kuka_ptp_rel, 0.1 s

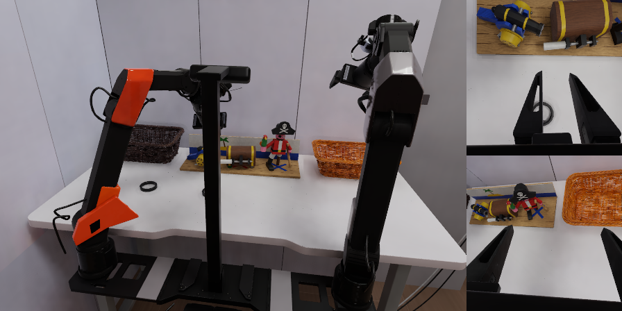R joints -10 86 -114 62 21 4, 314 -321 354, 81 21 -56, 7 -96 -25, 94. L joints -46 111 -108 50 26 -39, 362 76 186, 64 -7 -77, 2 -99 10, 27. Camera -556 -117 520, 90 13 -41, 14 -99 1

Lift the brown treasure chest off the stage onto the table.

L: PTP_REL {A1 -1.51, A2 1.96, A3 0.04, A4 -1.73, A5 2.49, A6 -1.52}
L: GRIP(26.5)
